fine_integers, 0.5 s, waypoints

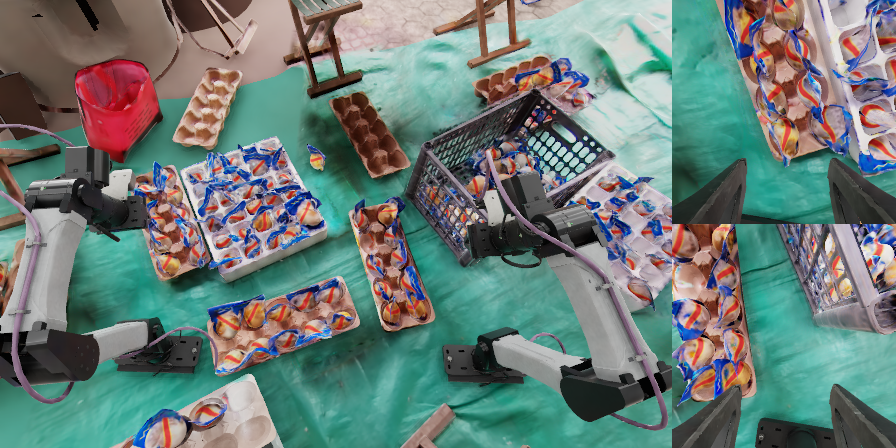R 210 -335 269, 35 8 -93, 17 -99 -2, 55. L 248 434 240, 34 6 -94, 18 -98 0, 50. Camera -132 -14 966, 47 -1 -88, 3 -100 2
21022,-33542,26909,-30297,-2462,-5531,5453,24808,43384,23956,-30518,-2806,-5366,4976

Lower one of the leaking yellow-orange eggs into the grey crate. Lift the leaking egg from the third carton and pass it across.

11249,-24658,15397,-30394,-5034,-3616,5379,21118,41790,15109,-29818,-7682,-2644,4958
